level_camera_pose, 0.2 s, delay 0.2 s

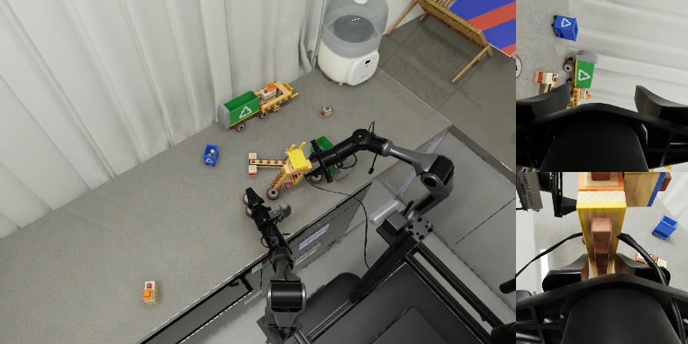R 172 1102 682, -84 52 -16, -31 -21 93, 31. L -20 1121 590, -39 3 92, -18 -98 -5, 84. Camera 1302, 0 85 52, 100 0 0
R543776421416552484469479593031 L495780397461503592482402495084

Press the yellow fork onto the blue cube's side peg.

R543780422418555484469482593000 L495780397461503592482402495085
